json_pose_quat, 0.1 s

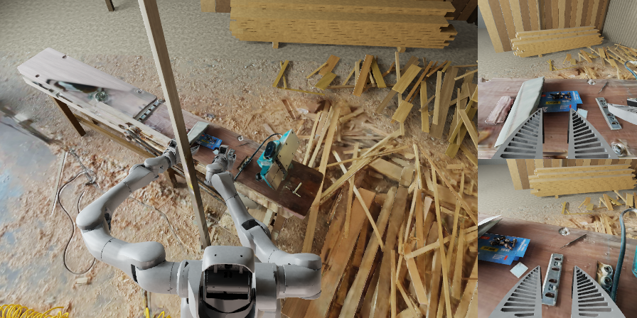R 719 33 58, 75 -17 -64, -22 -98 0, 52. L 728 220 123, 76 -39 -52, -46 -89 0, 41. Camera -161 -19 1346, 55 0 -83, 2 -100 2
{"right": {"position": [0.719, 0.033, 0.058], "rotation": [0.047, 0.901, -0.099, 0.420], "gripper": 0.052}, "left": {"position": [0.728, 0.220, 0.123], "rotation": [0.116, 0.848, -0.204, 0.475], "gripper": 0.041}}

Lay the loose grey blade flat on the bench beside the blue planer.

{"right": {"position": [0.722, 0.035, 0.055], "rotation": [0.048, 0.901, -0.100, 0.420]}, "left": {"position": [0.726, 0.220, 0.119], "rotation": [0.115, 0.849, -0.206, 0.473], "gripper": 0.042}}
